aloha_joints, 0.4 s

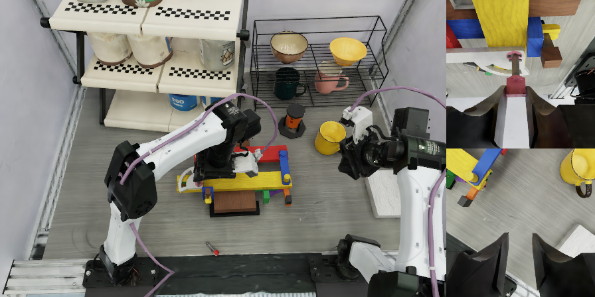R joints -15 56 65 -70 -30 -42, 211 -289 224, 54 39 -74, 58 -82 0, 28. L joints -52 114 106 -91 -5 38, 225 87 151, -4 19 -98, -100 -1 4, 22. Camera -193 21 953, 53 0 -85, -2 -100 -1
[-0.899, 1.997, 1.851, -1.593, -0.095, 0.670, 0.21, -0.267, 0.984, 1.142, -1.219, -0.529, -0.728, 0.27]

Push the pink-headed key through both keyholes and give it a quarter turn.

[-0.900, 1.997, 1.826, -1.574, -0.102, 0.669, 0.00, -0.267, 0.984, 1.142, -1.219, -0.529, -0.728, 0.28]
